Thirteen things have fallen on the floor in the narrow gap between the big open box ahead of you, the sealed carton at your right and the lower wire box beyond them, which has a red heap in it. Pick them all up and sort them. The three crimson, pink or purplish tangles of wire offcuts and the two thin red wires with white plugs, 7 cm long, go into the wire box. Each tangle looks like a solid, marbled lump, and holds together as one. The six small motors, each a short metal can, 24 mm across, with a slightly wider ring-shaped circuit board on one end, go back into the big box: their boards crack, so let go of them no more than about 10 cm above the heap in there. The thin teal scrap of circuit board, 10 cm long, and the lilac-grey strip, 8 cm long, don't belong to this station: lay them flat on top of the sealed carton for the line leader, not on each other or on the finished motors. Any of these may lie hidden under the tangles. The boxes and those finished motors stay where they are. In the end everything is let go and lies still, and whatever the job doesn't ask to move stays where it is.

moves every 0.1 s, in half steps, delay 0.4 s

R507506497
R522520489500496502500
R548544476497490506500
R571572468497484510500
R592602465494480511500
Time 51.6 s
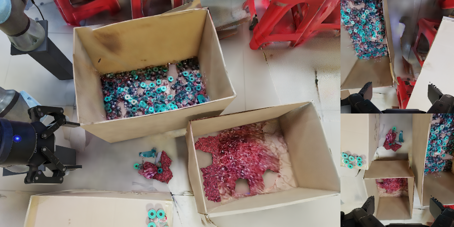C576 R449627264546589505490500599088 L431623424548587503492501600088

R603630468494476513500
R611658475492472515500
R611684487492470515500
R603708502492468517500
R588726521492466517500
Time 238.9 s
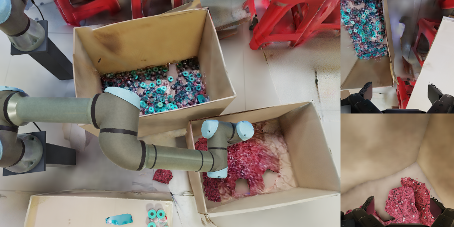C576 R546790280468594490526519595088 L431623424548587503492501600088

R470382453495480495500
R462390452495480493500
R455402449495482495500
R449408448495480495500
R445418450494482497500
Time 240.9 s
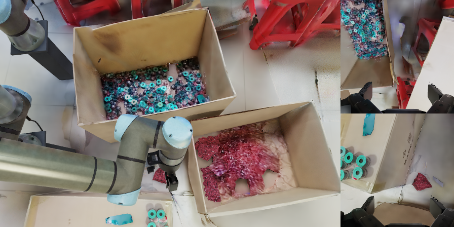C576 R494712246489593465476531592088 L431623424548587503492501600088

R504508499500498500500
R515538494499490504500
R527580492499480508500
R536626487496468514500
R536662489495460518500
R530694488495452522500
R518716490496450526500
R499728494496446528500
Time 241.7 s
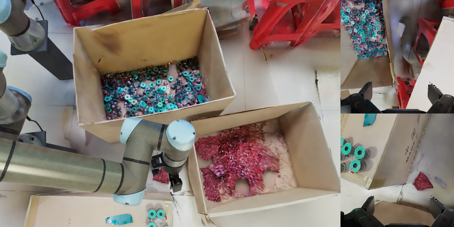C576 R498720245489593464468531590088 L431623424548587503492501600088

R480732497496446528500
R459724502496448528500
R445710504496452526500
R436686507496456526500
R436654507497462522500
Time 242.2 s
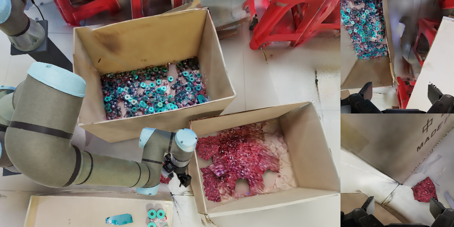C576 R502766242488589457432525569088 L431623424548587503492501600088

R447614507497472518500
R461570505499484510500
R481530503499494504500
R493508503
hold
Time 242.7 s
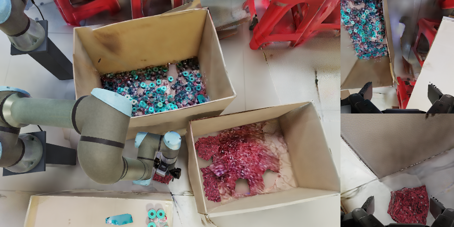C576 R490808243488586450409511541088 L431623424548587503492501600088

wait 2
R498504500
R498504498
R498506498
R501504496
R501504496
R501504494
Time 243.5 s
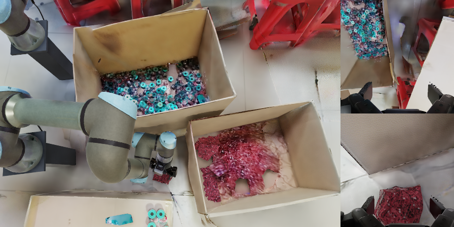C576 R487815243488585449407508536088 L431623424548587503492501600088

R501504496
R501506496
R501504496
R501504494
R501504494
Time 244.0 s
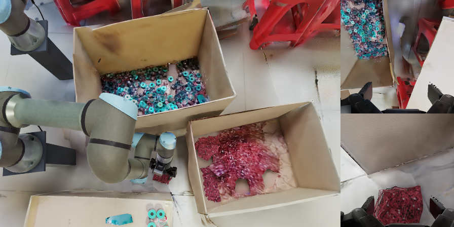C576 R486816243487585449407508536088 L431623424548587503492501600088

R501506496
R501506496
R501504496
R501504494
R501504494
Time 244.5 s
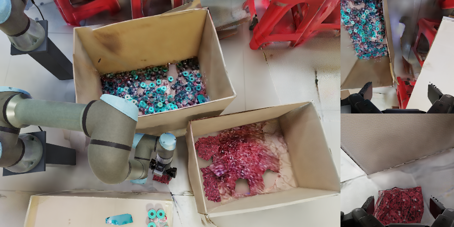C576 R486817242487585449407508536088 L431623424548587503492501600088

R501504494
R501504496
R501504496
R501506496
R501504494
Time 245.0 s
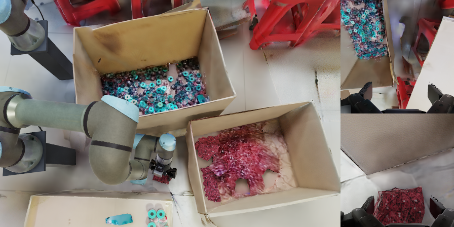C576 R486818241487585449407508536088 L431623424548587503492501600088

R501504494
R501504494
R501506496
R501506496
R501504496
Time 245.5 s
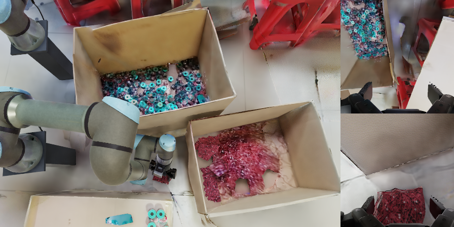C576 R486819241487585449407508536088 L431623424548587503492501600088

R501502496
R501502496
R501504496
R501506496
R501504496
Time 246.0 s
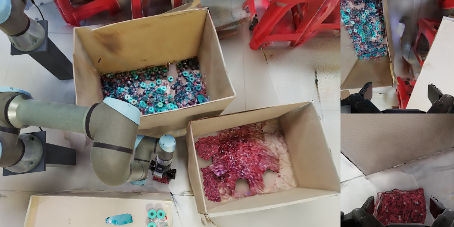C576 R486820240487585449407508536088 L431623424548587503492501600088

R501504496
R501504496
R499506496
R499504496
R499504496
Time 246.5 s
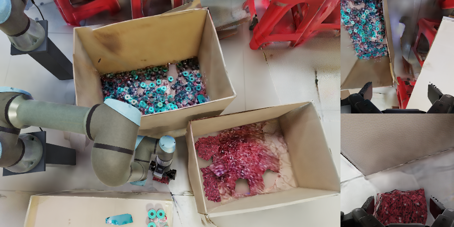C576 R486821240487585449407508536088 L431623424548587503492501600088

R501504496
R501506496
R501504496
R501504496
R501504496
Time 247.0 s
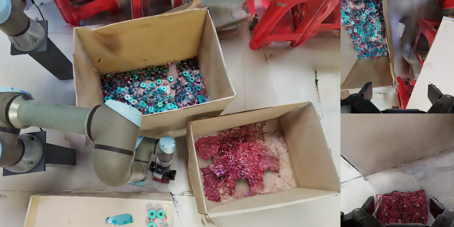C576 R485822239487585449407508536088 L431623424548587503492501600088

R501506496
R499504496
R500502498
R500502498
R500504498
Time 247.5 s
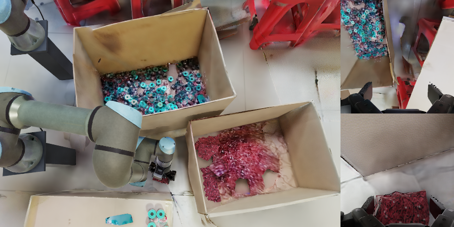C576 R485823238487585449407508536088 L431623424548587503492501600088

R499506496
R499506496
R499504496
R501504496
R501504496
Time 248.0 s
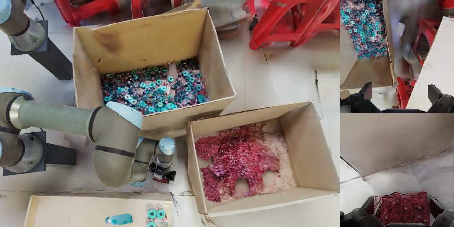C576 R485824238487585449407508536088 L431623424548587503492501600088

R501506496
R500504498
R501504496
hold
R501504496
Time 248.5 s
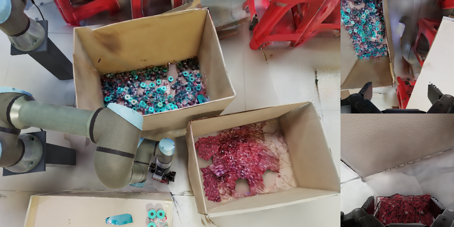C576 R485825237487585449407508536088 L431623424548587503492501600088

R500504498
R498504498
R498504498
R499504496
R500502498
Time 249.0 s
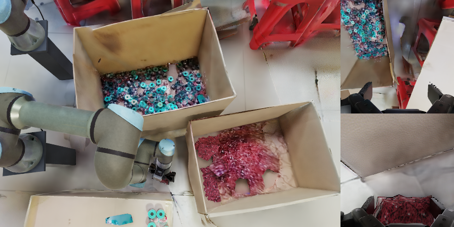C576 R485826237487585449407508536088 L431623424548587503492501600088

hold
hold
hold
R500500498
hold
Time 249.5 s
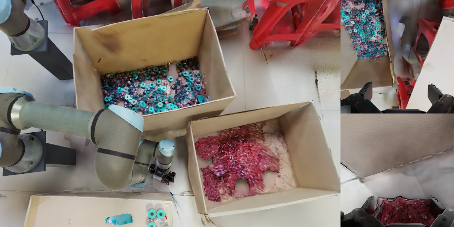C576 R485827236487585449407508536088 L431623424548587503492501600088

R500502498500500500472
R500502500500500500472
R500502500500500500474
R498502500500500500482
R498502500500500500483
R498500500500500500483
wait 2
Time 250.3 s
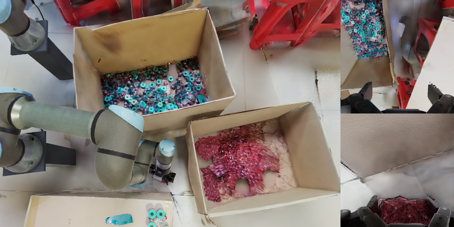C576 R485827236488585449407508536078 L431623424548587503492501600088

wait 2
R500488502
R499476504
R501466506
R505462507
R505474505
R504486503
R504498503
hold
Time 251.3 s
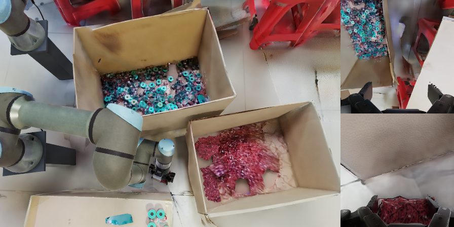C576 R484823236487585449407508536078 L431623424548587503492501600088

R504498501
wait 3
R502474500
R502448500
R500408502
R499386504
R501370508
R502370512
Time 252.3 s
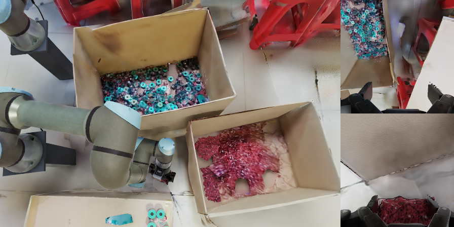C576 R485818237488585449407508536078 L431623424548587503492501600088

R504372517
R503372519
R507372523
R510374528504500501490
R517376537512500498490
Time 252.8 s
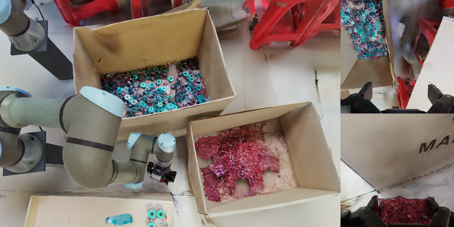C576 R485792238488585449407508536078 L431623424548587503492501600088

R520380541519500497490
R529386549525500495490
R535388551527500496490
R548394557529500496490
R554398558527500496490
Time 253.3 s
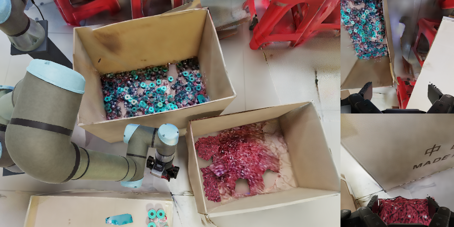C576 R488763245488587453407507537078 L431623424548587503492501600088

R566406560529500496490
R570410562529500494490
R578414560529500494490
R581418558529500496490
R587422557527500496490
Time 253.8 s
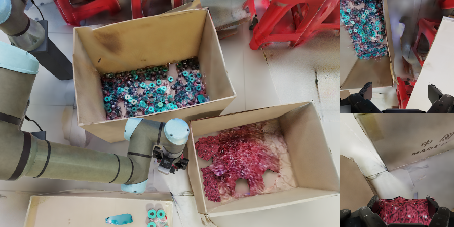C576 R498739257491596472407502538078 L431623424548587503492501600088

R587426555525500495490
R584436548521500497490
R583438544520500499490
R551464527512500500490
R522488513
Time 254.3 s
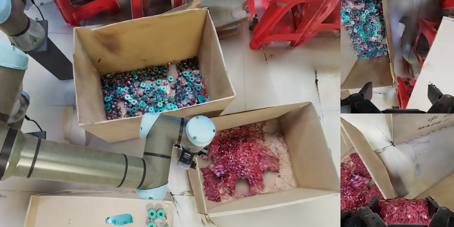C576 R516719271495600494408498538077 L431623424548587503492501600088

R498506502
hold
hold
hold
hold
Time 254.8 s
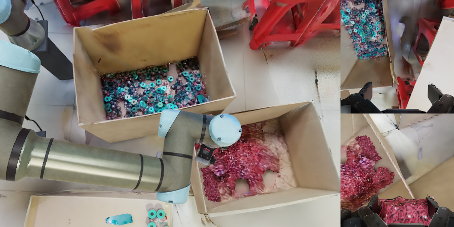C576 R529710278497600505407495538077 L431623424548587503492501600088

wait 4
R508506499
R531522494500502500490
R564548489500504498490
R595576483499506496490
R618604480499506496490
R630632478499506496490
R632658478501506496490
R626678479499508494490
R612692481499508494490
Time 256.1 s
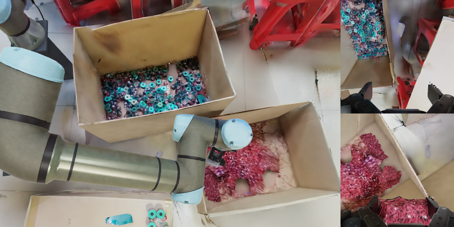C576 R541720276498600505408497540077 L431623424548587503492501600088

R593700483499510494490
R572700488501508496490
R552690491501508496490
R533670495501506496490
R517644496501506496490
